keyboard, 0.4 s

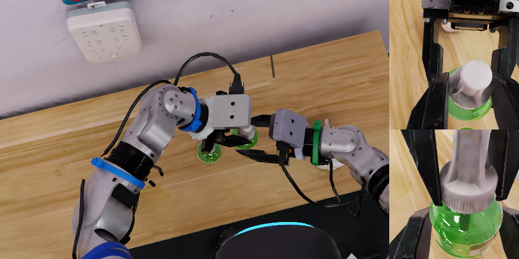R 86 946 220, -92 35 15, 16 1 99, 46. L 85 910 221, 77 64 -7, -7 -2 -100, 28. Camera 1067, 0 97 24, 100 0 0

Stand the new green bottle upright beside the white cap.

R> f1 e15 x16 L> w1 q16 x18
